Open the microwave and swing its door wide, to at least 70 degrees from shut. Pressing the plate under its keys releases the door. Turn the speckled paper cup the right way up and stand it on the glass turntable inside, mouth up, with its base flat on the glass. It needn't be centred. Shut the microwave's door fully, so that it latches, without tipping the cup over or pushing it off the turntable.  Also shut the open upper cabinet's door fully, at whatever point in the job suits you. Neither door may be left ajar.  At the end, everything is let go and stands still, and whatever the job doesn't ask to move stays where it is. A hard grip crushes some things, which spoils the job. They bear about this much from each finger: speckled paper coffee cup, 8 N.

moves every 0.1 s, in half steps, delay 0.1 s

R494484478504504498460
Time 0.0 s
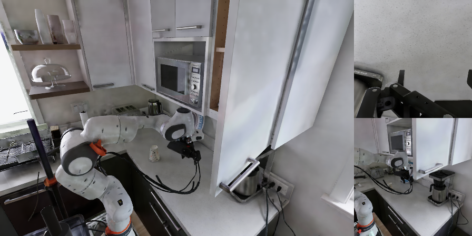C524 R519662457513598514424501566087e409590384

R490468457506510495460
R481440421511518493460
R468420392515524491460
R457406373517530490460
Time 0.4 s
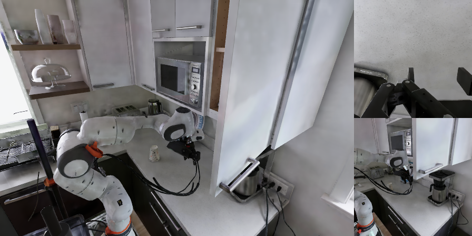C524 R520658452515598516427500569060e405592382

R448400366519532490460
R446402364519532488460
R448406366517532488464
R450410368517532488474
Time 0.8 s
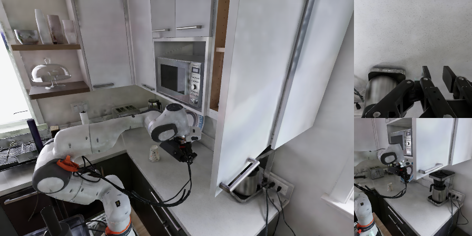C524 R516642433523594523438496579021e390599376

R452412370515532491483
R456410369515532491493
R458406369515532491500
R460402369515532493500
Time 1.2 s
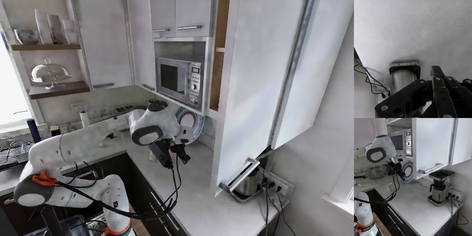C524 R510629414533590528450492586000e377609373

R460402367515532493500
R462402367515532493500
R464402367515532493500
R464402369516532495500
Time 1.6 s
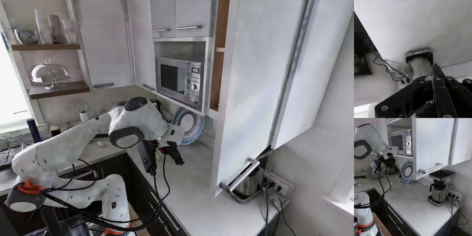C524 R505615395543585531463486592000e371614373

R464402369516532495500
R464400369516532497500
R464400369516532497500
R470400368516534497500
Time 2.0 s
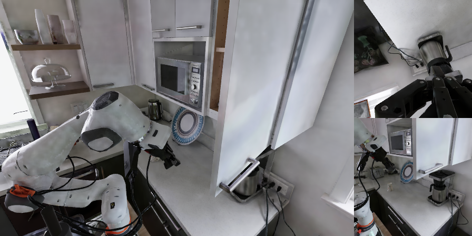C524 R500600377553579531476478595000e369616374

R478398365516534497500
R498396368518536496500
R516396368518538496500
R541396376520540498500
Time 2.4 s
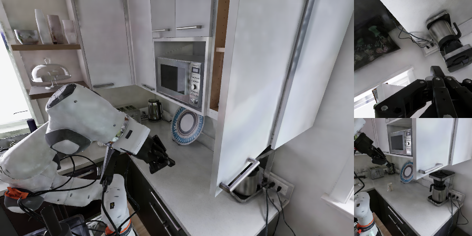C524 R497586357563571530490470595000e371614374

R564392384522540496500
R589390396524540494500
R608388404525538492500
R618390409525538492500
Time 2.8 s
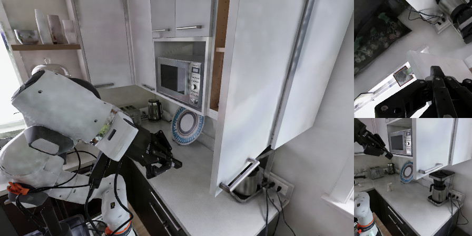C524 R503572340572566524507459591000e380607373

R620390409525538490500
R611406436519532492500
R595424463514526495500
R577442485510520497500
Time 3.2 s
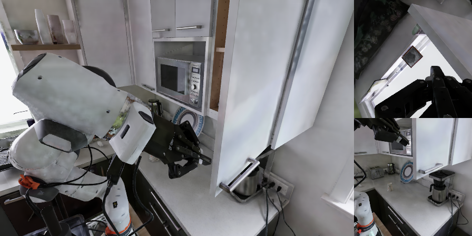C524 R519560329578559519518448584000e394599371

R560454493508516497500
R544466500506510497500
R535474505504506498500
R527480508
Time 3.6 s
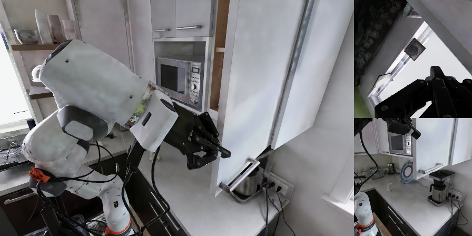C524 R528556329580558515523447581000e401595373

R523482508
R523482510
R521484512
R523484514
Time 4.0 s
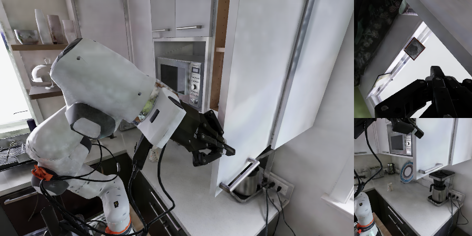C524 R530556330580558515524447581000e403595373

R519484512
R515484509
R511484507
R509484505
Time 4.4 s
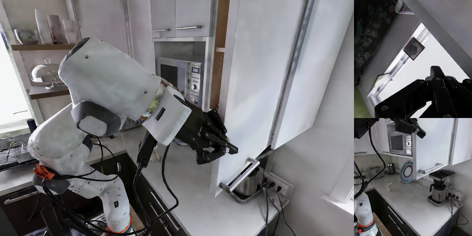C524 R532556331580558515524447581000e404594373

R506484503
R506484503
R506488503
R506492501
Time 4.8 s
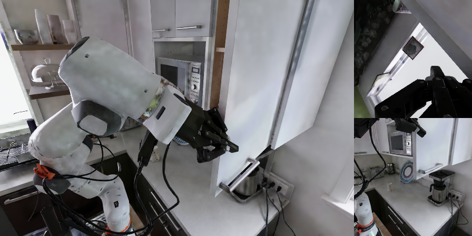C524 R532554332580558515524446581000e404594374

R504496500
hold
hold
R500502496
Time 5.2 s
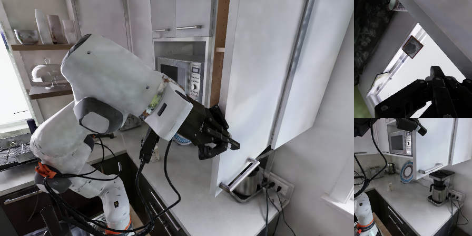C524 R533553332581557515524445580000e405594374

R500502496
hold
hold
hold
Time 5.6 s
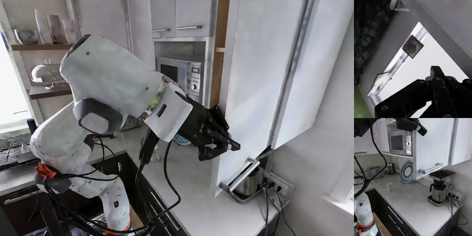C524 R533554332581557515524445580000e405594374

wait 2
R489502511
R480504520
R467504535
R454508548500496500500
R439512564500494502500
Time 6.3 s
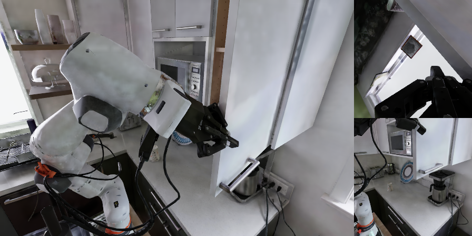C524 R532552334581557515523445580000e404594374

R428516575500492502500
R439520564500494502500
R436522572500492504500
R435526576500492504500
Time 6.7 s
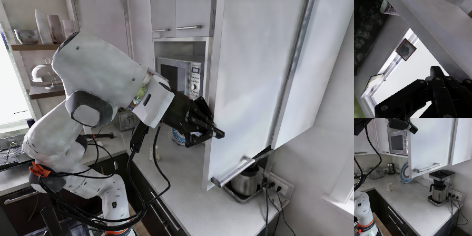C524 R526551342581555518520444580000e397596376

R437528578498492504500
R435532586498492504500
R434534594498492504500
R435536600499492506500
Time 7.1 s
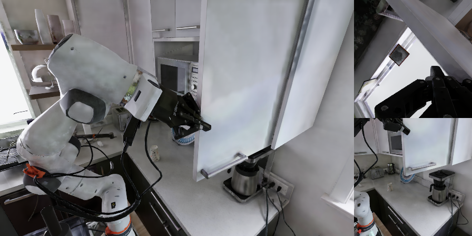C524 R520551352581555523516443580000e390598377

R446536575499496506500
R451538579498496504500
R453540583498496504500
R452540593498494504500
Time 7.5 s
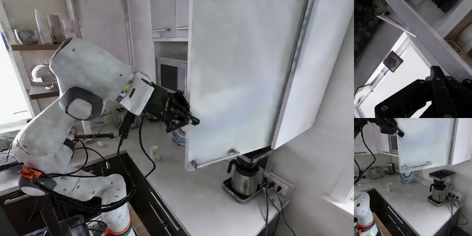C524 R514553363579555526513442581000e384602379

R460534574
R465534579498496502500
R468534587500496502500
R467536599500494500500
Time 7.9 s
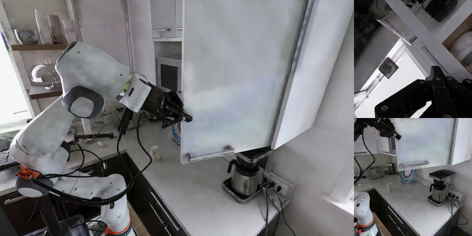C524 R510555373578556529511442581000e379604380

R473530581
R477532582500498500500
R480532586502498500500
R483534598502496500500
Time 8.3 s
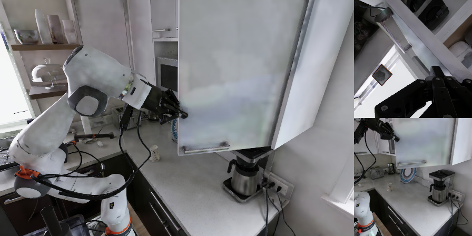C524 R508557384576556533508441581000e376607381

R485530578
R487532581500498498500
R492532585502498498500
R493534597
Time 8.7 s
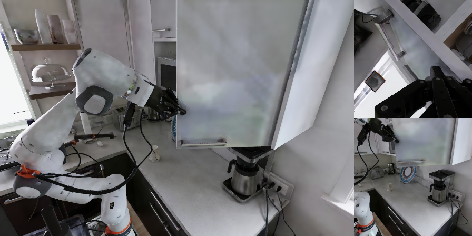C524 R507558396575555536506440580000e374608381

R493532577
R495532581500500500500
R499534582502498500500
R504534592504498500500
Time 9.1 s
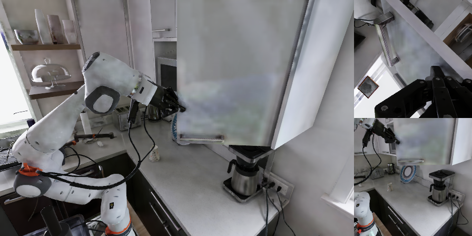C524 R507560407574554539504438579000e373609383

R502532572
R505532578502500500500
R509532581502498498500
R514532593502498498500
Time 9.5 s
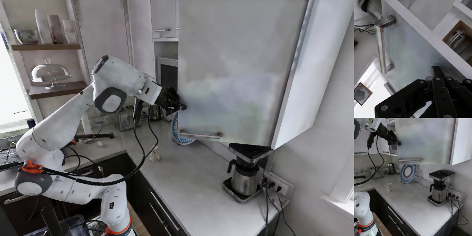C524 R509562418573553542502436577000e372609384

R511532575
R517532579502498500500
R523532582504498500500
R530532592504496502500
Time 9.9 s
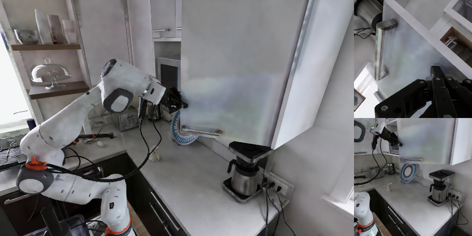C524 R511564429573552545500434575000e373608385

R525530574
R531530578502498502500
R535530579504498500500
R540532589504496500500
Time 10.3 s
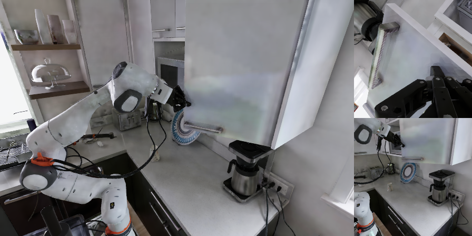C524 R516566439571551549498432573000e376605385

R530530570
R534530571502498502500
R541530573504498502500
R540528571
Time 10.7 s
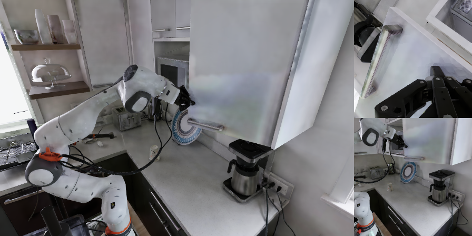C524 R521568449570550552497430571000e380602386

R549530578506498501500
R553530582506496501500
R540524563
R544520562504498502500
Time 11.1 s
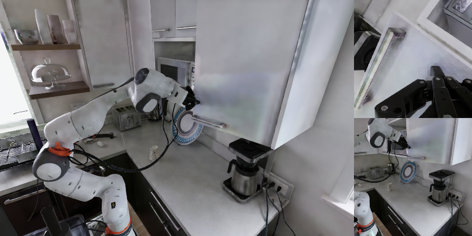C524 R529570458568548555496427568000e386598388

R544512562504498500500
R535506553
R535506553502498500500
R533504549502498500500
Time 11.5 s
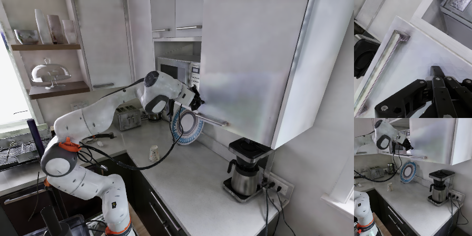C524 R535572465567546558496425565000e392595389

R530502547502498500500
R526502542
R521502538
R517502533
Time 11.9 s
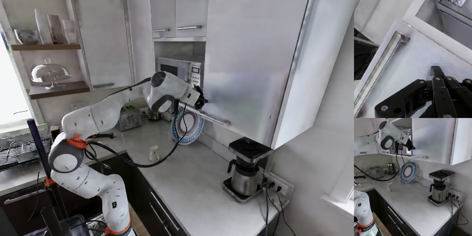C524 R540572470566546559496423564000e397592391

R508502525
R506502524
R506502524
R506502524
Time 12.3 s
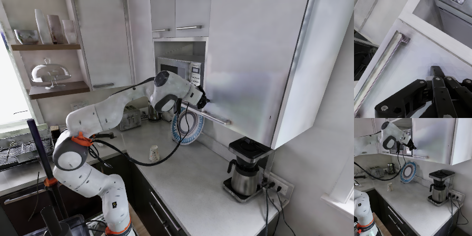C524 R543572472566546559496423564000e400591392

R506502524
R506502522
R506502522
R506502522
R506502522
R506502522
R506502522
R506502522
R506502522
R506502522
R506502522
R479504516504498504500
R453506510509496507500
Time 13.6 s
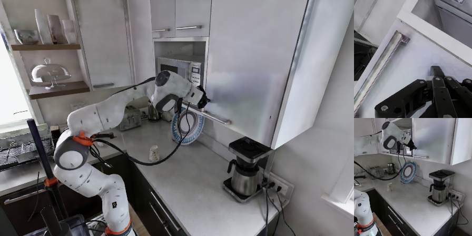C524 R544572473566546560496423564000e400591392

R425510519513494515500
R400518523516492521500
R405526517514494521500
R415534534514494525500
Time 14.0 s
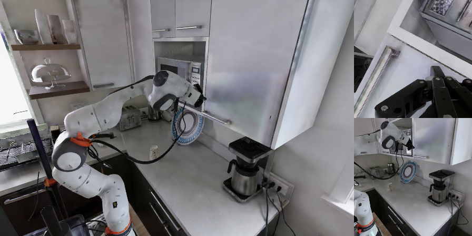C524 R537571476562544565499418557000e399592390

R426542553515494529500
R444542551510494525500
R453542556508494523500
R459540554508494523500
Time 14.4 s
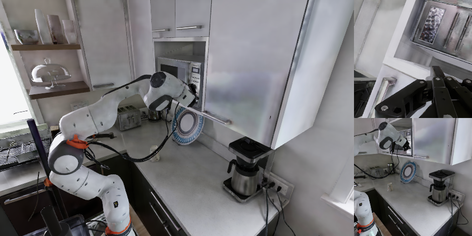C524 R529572482554545571507413549000e397593388

R461536554508496521500
R464534547506496520500
R471530533501498514500
R474528526501498512500
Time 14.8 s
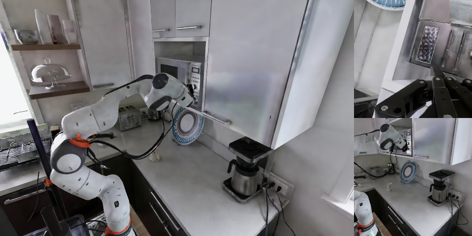C524 R525574489548545575514411544000e398592388

R474526524501498512500
R474524524501498512500
R474526524499498510500
R474526524499498510500
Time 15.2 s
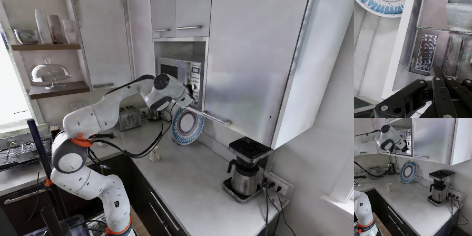C524 R524575492546545577518411541000e399592388

R474524524499498510500
R476524522499498510500
R479522516499498506500
R481520512496498504500
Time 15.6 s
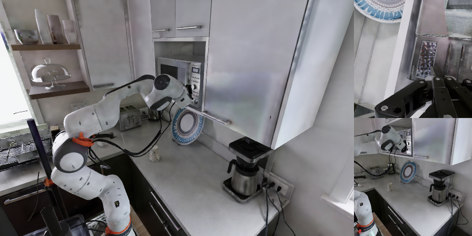C524 R523576495544545578521411540000e399592388

R483520508
R483518508
R484518505
R484518505
R486516503
